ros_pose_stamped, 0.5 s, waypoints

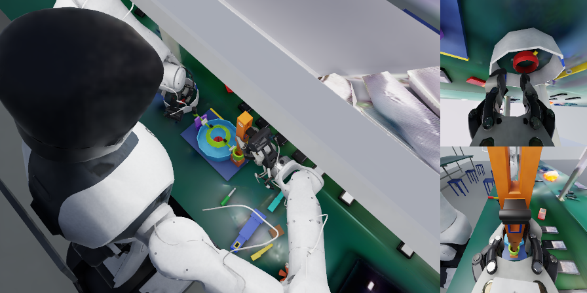R 356 -110 272, 3 99 -15, 100 -3 1, 35. L 385 233 62, 24 12 -96, -46 89 0, 27. Camera 54 -318 1131, 24 25 -94, 71 -70 0
right_pose: {position: {x: 0.3563, y: -0.1096, z: 0.2723}, orientation: {x: -0.544, y: -0.530, z: -0.469, w: 0.451}}
right_gripper: {position: 0.0350}
left_pose: {position: {x: 0.3853, y: 0.2328, z: 0.0616}, orientation: {x: -0.234, y: 0.963, z: 0.031, w: 0.131}}
left_gripper: {position: 0.0272}

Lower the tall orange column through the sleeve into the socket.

right_pose: {position: {x: 0.3531, y: -0.1092, z: 0.2417}, orientation: {x: -0.538, y: -0.530, z: -0.465, w: 0.462}}
right_gripper: {position: 0.0000}
left_pose: {position: {x: 0.3854, y: 0.2327, z: 0.0617}, orientation: {x: -0.234, y: 0.963, z: 0.032, w: 0.131}}
left_gripper: {position: 0.0264}
